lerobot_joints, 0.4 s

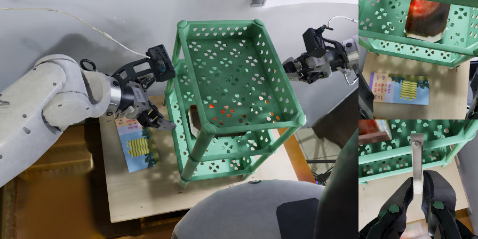R joints -126 51 85 -86 -21 -55 -36, 454 -283 263, 20 76 -62, 97 -26 0, 9. L joints 39 -31 -37 -116 10 -32 -43, 382 63 293, 14 -82 -56, -99 -17 0, 116. Camera 30 197 858, 47 -23 -85, -22 -96 15
{"right_j1.pos": -126.1, "right_j2.pos": 50.6, "right_j3.pos": 85.2, "right_j4.pos": -85.6, "right_j5.pos": -21.1, "right_j6.pos": -54.7, "right_j7.pos": -36.1, "right_grip.pos": 7, "left_j1.pos": 38.8, "left_j2.pos": -31.1, "left_j3.pos": -36.9, "left_j4.pos": -115.9, "left_j5.pos": 10.4, "left_j6.pos": -32.0, "left_j7.pos": -42.8, "left_grip.pos": 92}

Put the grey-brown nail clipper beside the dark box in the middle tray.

{"right_j1.pos": -132.6, "right_j2.pos": 58.7, "right_j3.pos": 91.0, "right_j4.pos": -83.2, "right_j5.pos": -20.7, "right_j6.pos": -54.8, "right_j7.pos": -37.6, "right_grip.pos": 0, "left_j1.pos": 38.8, "left_j2.pos": -31.1, "left_j3.pos": -36.9, "left_j4.pos": -115.9, "left_j5.pos": 10.4, "left_j6.pos": -32.0, "left_j7.pos": -42.8, "left_grip.pos": 92}
